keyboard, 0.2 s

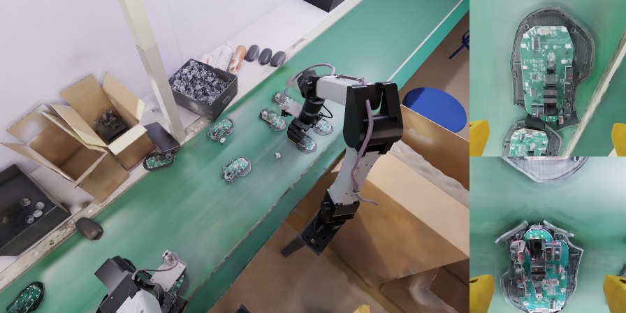R 249 770 519, -1 100 1, 66 0 76, 79. L -193 751 -17, 1 100 -1, 88 -1 -48, 90. Camera 811, 0 88 47, 100 0 0

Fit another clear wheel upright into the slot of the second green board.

R> a31 r11 s3 i3 q4 j3 L> x1
